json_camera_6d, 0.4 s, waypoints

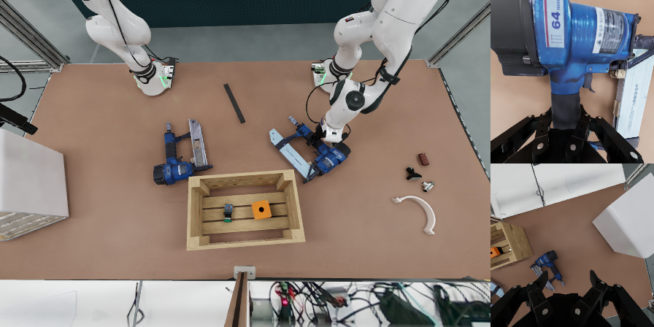R -588 -93 503, -2 40 92, -97 -24 8, 90. L 347 -117 997, -9 29 95, -77 58 -25, 55. Camera 937, -2 -34 -94
{"right": {"position": [-0.588, -0.093, 0.503], "rotation": [-0.255, 0.886, -0.387, -0.967, -0.242, 0.084], "gripper": 0.090}, "left": {"position": [0.347, -0.117, 0.997], "rotation": [0.630, 0.757, -0.172, -0.771, 0.584, -0.254], "gripper": 0.055}}

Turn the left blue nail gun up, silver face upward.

{"right": {"position": [-0.588, -0.093, 0.503], "rotation": [-0.256, 0.886, -0.387, -0.967, -0.242, 0.084], "gripper": 0.090}, "left": {"position": [0.448, -0.152, 0.970], "rotation": [0.262, 0.949, -0.173, -0.963, 0.246, -0.107], "gripper": 0.015}}
